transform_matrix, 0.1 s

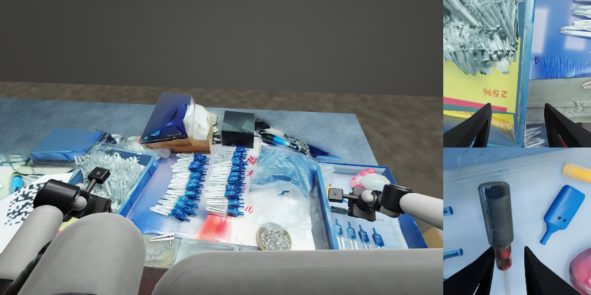R 436 -373 26, 22 0 -98, 93 -30 21, 30. L 382 451 161, 34 6 -94, -21 -97 -13, 50. Base. Camera 63 58 763, 69 3 -73, 0 -100 -4
right matrix: 0.297 0.930 0.216 0.436 0.953 -0.304 0.000 -0.373 0.065 0.206 -0.976 0.026; gripper: 0.030
left matrix: 0.919 -0.206 0.337 0.382 -0.239 -0.969 0.057 0.451 0.315 -0.133 -0.940 0.161; gripper: 0.050
base: 0.000 0.000 0.000

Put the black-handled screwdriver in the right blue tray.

right matrix: 0.292 0.931 0.220 0.438 0.954 -0.300 0.005 -0.370 0.071 0.209 -0.975 0.026
left matrix: 0.918 -0.206 0.338 0.382 -0.239 -0.969 0.058 0.451 0.316 -0.134 -0.939 0.161
